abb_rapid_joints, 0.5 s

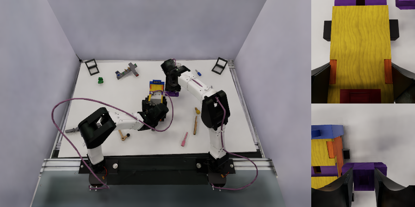R joints 31 119 104 -51 17 32, 421 -96 110, 49 -5 -87, -9 -100 1, 34. L joints -57 104 55 5 -43 -33, 317 9 60, 86 -6 -50, -8 -100 0, 84. Camera -184 -1 961, 51 1 -86, 0 -100 -1
T_ROB_R: MoveAbsJ [30.7,118.7,103.7,-51.2,16.7,31.5], vmax, fine, tool0;
T_ROB_R: g_MoveTo 33.7;
T_ROB_L: MoveAbsJ [-57.1,103.7,55.1,4.9,-43.0,-33.1], vmax, fine, tool0;
T_ROB_L: g_MoveTo 83.7;

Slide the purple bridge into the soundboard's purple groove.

T_ROB_R: MoveAbsJ [31.8,120.0,105.9,-52.0,16.8,32.6], vmax, fine, tool0;
T_ROB_R: g_MoveTo 0.0;
T_ROB_L: g_MoveTo 43.7;
